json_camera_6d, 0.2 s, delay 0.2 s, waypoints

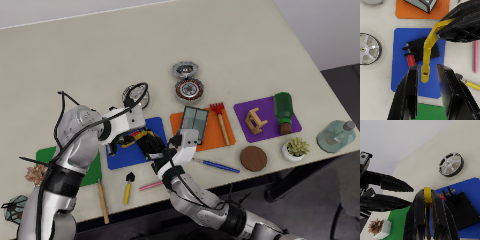R -71 41 632, -50 -71 50, 69 3 73, 8. L -120 37 635, 40 17 90, 29 91 -30, 21. Camera 712, 0 -48 -88
{"right": {"position": [-0.071, 0.041, 0.632], "rotation": [0.529, -0.703, -0.475, 0.687, 0.026, 0.726], "gripper": 0.008}, "left": {"position": [-0.120, 0.037, 0.635], "rotation": [0.869, -0.386, -0.309, 0.295, 0.906, -0.304], "gripper": 0.021}}

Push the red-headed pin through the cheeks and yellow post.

{"right": {"position": [-0.071, 0.035, 0.631], "rotation": [0.501, -0.712, -0.491, 0.705, 0.007, 0.709], "gripper": 0.000}, "left": {"position": [-0.160, 0.055, 0.647], "rotation": [0.890, -0.355, -0.285, 0.314, 0.932, -0.179], "gripper": 0.027}}
